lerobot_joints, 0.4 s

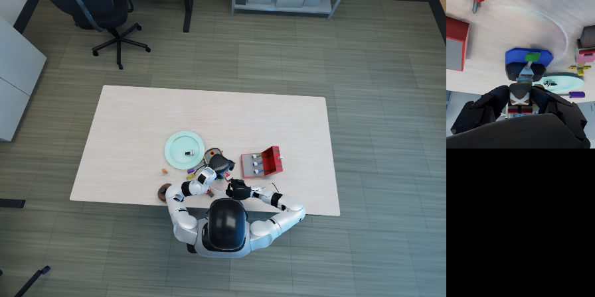R joints -62 -71 93 -20 -89 13 -46, 224 -30 119, 64 43 -63, -57 82 -2, 23, tips -9 67 130, -9 96 128, -47 41 57. L joints -58 35 -38 -38 42 43 -50, 257 5 224, -11 -23 -97, 70 -71 9, 42, tips 5 58 124, 5 109 130, 45 46 56. Camera 65 16 1132, 32 1 -95, 8 -100 1
{"right_j1.pos": -61.6, "right_j2.pos": -71.3, "right_j3.pos": 93.3, "right_j4.pos": -19.8, "right_j5.pos": -89.2, "right_j6.pos": 12.6, "right_j7.pos": -46.0, "right_grip.pos": 24, "right_thumb_x.pos": -9.1, "right_thumb_y.pos": 66.7, "right_thumb_z.pos": 129.8, "right_index_x.pos": -9.4, "right_index_y.pos": 95.8, "right_index_z.pos": 128.1, "right_middle_x.pos": -47.3, "right_middle_y.pos": 40.7, "right_middle_z.pos": 57.2, "left_j1.pos": -57.6, "left_j2.pos": 35.0, "left_j3.pos": -37.6, "left_j4.pos": -37.6, "left_j5.pos": 42.0, "left_j6.pos": 43.5, "left_j7.pos": -50.3, "left_grip.pos": 45, "left_thumb_x.pos": 4.9, "left_thumb_y.pos": 57.8, "left_thumb_z.pos": 124.0, "left_index_x.pos": 4.7, "left_index_y.pos": 109.3, "left_index_z.pos": 130.4, "left_middle_x.pos": 45.0, "left_middle_y.pos": 46.1, "left_middle_z.pos": 56.3}

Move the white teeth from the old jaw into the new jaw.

{"right_j1.pos": -65.1, "right_j2.pos": -78.9, "right_j3.pos": 92.2, "right_j4.pos": -24.5, "right_j5.pos": -83.2, "right_j6.pos": 7.0, "right_j7.pos": -47.5, "right_grip.pos": 0, "right_thumb_x.pos": -9.1, "right_thumb_y.pos": 66.9, "right_thumb_z.pos": 129.7, "right_index_x.pos": -9.5, "right_index_y.pos": 96.2, "right_index_z.pos": 128.2, "right_middle_x.pos": -47.3, "right_middle_y.pos": 40.7, "right_middle_z.pos": 57.2, "left_j1.pos": -64.4, "left_j2.pos": 29.4, "left_j3.pos": -43.8, "left_j4.pos": -28.2, "left_j5.pos": 40.8, "left_j6.pos": 36.2, "left_j7.pos": -48.9, "left_grip.pos": 52, "left_thumb_x.pos": 4.8, "left_thumb_y.pos": 58.4, "left_thumb_z.pos": 123.9, "left_index_x.pos": 4.6, "left_index_y.pos": 108.7, "left_index_z.pos": 130.3, "left_middle_x.pos": 45.0, "left_middle_y.pos": 46.1, "left_middle_z.pos": 56.2}
